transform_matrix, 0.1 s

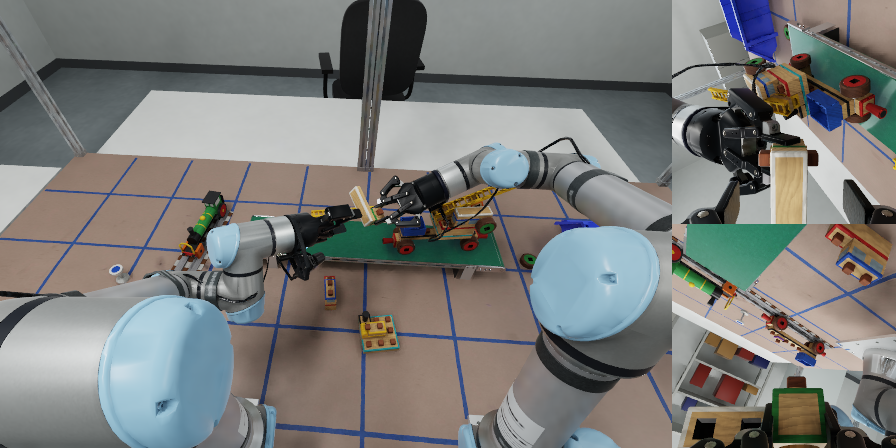R 479 -11 286, -29 87 -39, -81 -44 -39, 32. L 437 49 307, 55 -78 -31, 16 46 -87, 72. Camera -110 57 897, 67 3 -74, 6 -100 1
right matrix: 0.509 -0.812 -0.287 0.479 -0.207 -0.439 0.874 -0.011 -0.836 -0.385 -0.391 0.286; gripper: 0.032
left matrix: -0.817 0.163 0.553 0.437 -0.433 0.460 -0.775 0.049 -0.380 -0.873 -0.306 0.307; gripper: 0.072

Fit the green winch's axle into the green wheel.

right matrix: 0.516 -0.807 -0.287 0.477 -0.210 -0.444 0.871 -0.014 -0.830 -0.389 -0.399 0.285; gripper: 0.001
left matrix: -0.816 0.165 0.554 0.436 -0.433 0.460 -0.775 0.050 -0.383 -0.872 -0.305 0.307
